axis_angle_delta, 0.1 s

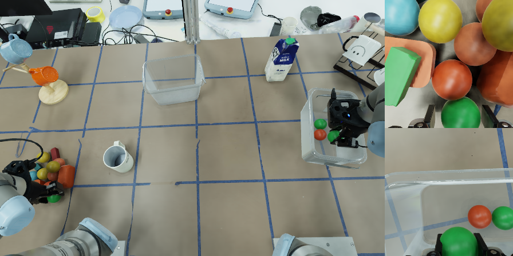R 432 -467 118, 0 0 -100, 98 -21 0, 40. L 271 527 23, 0 0 -100, 42 -91 0, 58. Camera 176 -21 795, 41 4 -91, -2 -100 -5

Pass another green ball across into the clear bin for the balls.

right position: -0.2 0.0 -0.2; gripper: 0.0
left position: 0.0 -0.1 -0.3; rotation: -0.51 -0.34 -0.79 0.1
